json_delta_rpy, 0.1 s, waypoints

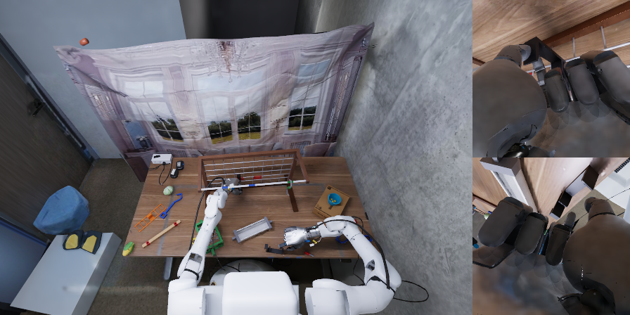R 308 -191 84, 4 26 -97, -16 -95 -26, 23, tips -48 -151 229, -47 -181 231, -17 -147 130, 6 -146 128, 25 -145 122. L 651 36 114, 1 -26 -97, 99 17 -3, 4, tips -71 158 214, -73 169 215, -37 148 124, -17 150 124, 3 154 118. Camera -89 39 1346, 63 2 -77, 0 -100 -3

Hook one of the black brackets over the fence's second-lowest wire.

{"right": {"position": {"x": 0.4, "y": 0.3, "z": 0.4}, "rotation": {"roll": 0.1, "pitch": 0.0, "yaw": 0.0}, "grip": 0.27, "thumb": {"thumb_x": 0.5, "thumb_y": -0.8, "thumb_z": -0.2}, "index": {"index_x": 0.1, "index_y": 0.2, "index_z": -0.1}}, "left": {"position": {"x": -0.6, "y": -1.8, "z": -14.4}, "rotation": {"roll": -0.1, "pitch": 0.0, "yaw": -0.1}, "grip": 0.00, "thumb": {"thumb_x": -0.4, "thumb_y": -0.8, "thumb_z": 0.3}, "index": {"index_x": -0.4, "index_y": 1.0, "index_z": 0.4}, "ring": {"ring_x": 0.0, "ring_y": 0.0, "ring_z": -0.1}}}
